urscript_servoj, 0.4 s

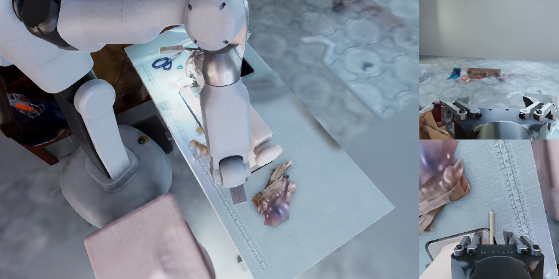R joints -127 -29 -18 91 -121 -36 -8, 127 -633 31, 23 7 -97, -77 62 -14, 39. L joints 86 -78 -33 -116 -11 27 4, 536 218 202, 95 -14 -29, -15 -99 -1, 102. Camera -165 -776 945, 35 31 -89, 65 -76 -1
servoj([-2.2116, -0.5104, -0.3087, 1.5806, -2.1101, -0.6335, -0.1381]) # right
rq_move(158) # right
servoj([1.4948, -1.3562, -0.5841, -2.0322, -0.1882, 0.4639, 0.0699]) # left
rq_move(0) # left

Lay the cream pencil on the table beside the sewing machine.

servoj([-2.1878, -0.4962, -0.3121, 1.5762, -2.1218, -0.6214, -0.1310]) # right
rq_move(161) # right
